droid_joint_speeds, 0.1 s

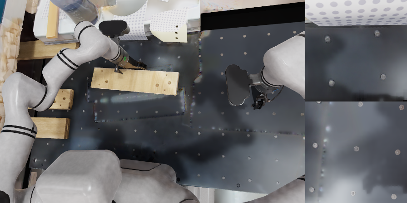R joints 30 66 -101 -92 -104 -100 113, 303 -341 67, 0 0 -100, 99 11 0, 62. L joints -77 -100 122 49 115 84 -219, 436 87 20, 12 -1 -99, -10 -99 0, 62. Camera 150 -192 751, 18 26 -95, 5 -96 -26

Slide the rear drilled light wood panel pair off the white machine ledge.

[0.00, 0.00, 0.00, 0.00, 0.00, 0.00, 0.00, 0.00, -0.14, 0.00, -0.05, -0.26, -0.10, 0.05, 0.24, 0.00]
